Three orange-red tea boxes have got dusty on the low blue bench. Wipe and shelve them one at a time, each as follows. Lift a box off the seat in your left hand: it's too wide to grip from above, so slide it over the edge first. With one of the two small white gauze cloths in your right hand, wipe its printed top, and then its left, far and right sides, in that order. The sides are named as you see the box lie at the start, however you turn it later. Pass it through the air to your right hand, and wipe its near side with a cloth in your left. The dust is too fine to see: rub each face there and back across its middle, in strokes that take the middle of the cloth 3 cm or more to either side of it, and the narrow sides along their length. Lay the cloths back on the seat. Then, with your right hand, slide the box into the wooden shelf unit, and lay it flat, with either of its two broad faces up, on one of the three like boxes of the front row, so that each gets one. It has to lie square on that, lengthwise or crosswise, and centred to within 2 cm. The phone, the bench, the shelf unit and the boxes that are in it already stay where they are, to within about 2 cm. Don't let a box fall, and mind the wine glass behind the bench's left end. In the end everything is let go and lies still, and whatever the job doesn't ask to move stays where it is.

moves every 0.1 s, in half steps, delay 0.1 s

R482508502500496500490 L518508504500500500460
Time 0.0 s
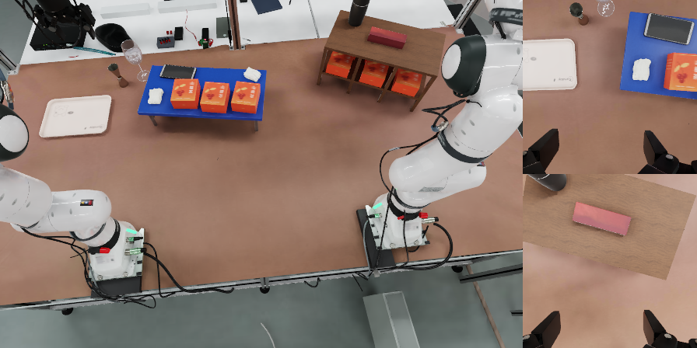C564 R625656485500600496600500490088e618613372 L353659451499600503600500503089e355609331

R465516505502492500490 L534516505502500498460
R419538511504478502490 L581538514502502498460
R378556515506468503500 L621558521504502496472
R346570516508460505500 L656574525505502494487
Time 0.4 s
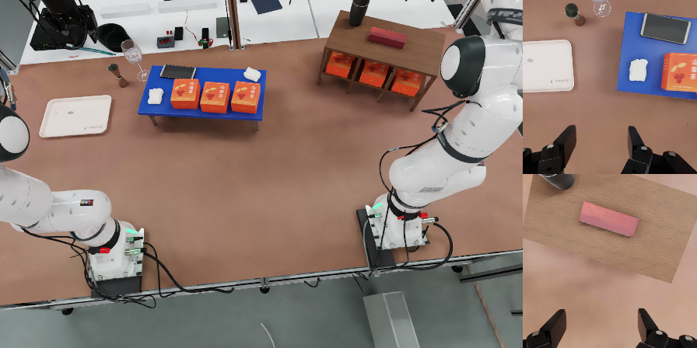C564 R619658486500600496600500496078e617613372 L358662452499600503600501502053e356609331

R330576512508456505500 L674582526505502492500
R329576508508454505500 L678582525505502490500
R332576509507454507500 L676580526507500491500
R334574511507454507500 L672580526507500491500
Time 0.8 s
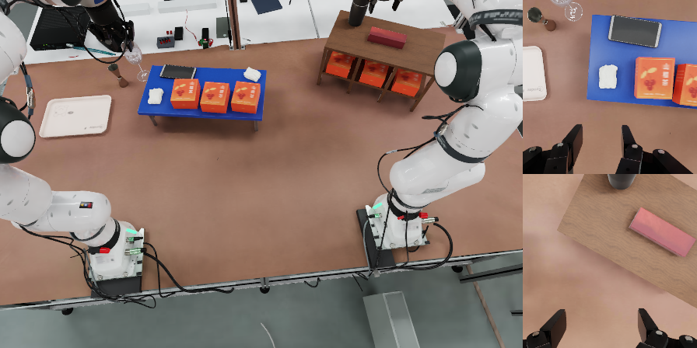C564 R593670489500600500598500518078e613613372 L384674456501600506600499499045e359610334

R336576517507454507500 L672578526505500490500
R334576519507454507500 L670578526505500490500
R333578523507454507500 L670578530505500492500
R331578523507454507500 L668578532505502492500
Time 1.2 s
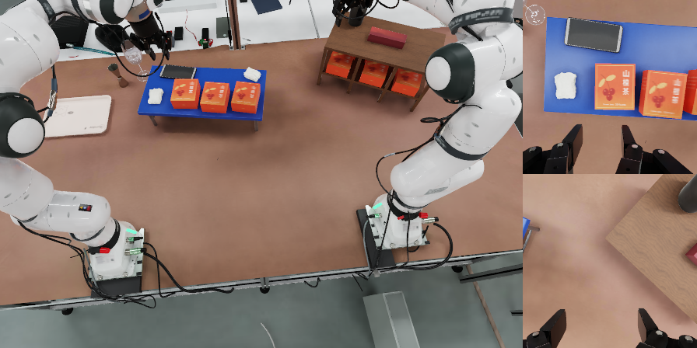C564 R567682491497600503592501540078e608615375 L410686459505599509600495497045e362612341

R333576525507454507500 L667576538507502495500
R333574529508454505500 L667572542506502497500
R332570533508454505500 L670570546506502497500
R334568537508454503500 L674570548506502497500
